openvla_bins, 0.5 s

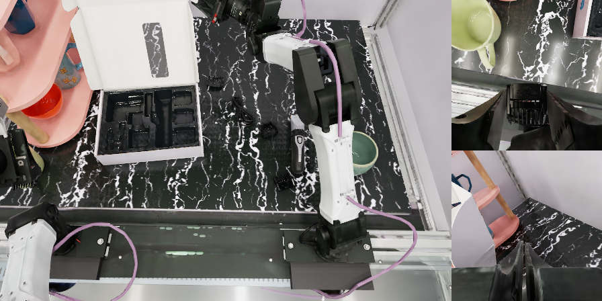R -69 -387 743, -82 -56 12, 46 -52 72, 0. L -418 42 599, -10 -14 99, 99 -14 8, 45. Camera 724, 1 -45 -90

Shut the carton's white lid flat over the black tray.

89 131 122 110 99 100 0 128 128 128 128 128 128 0
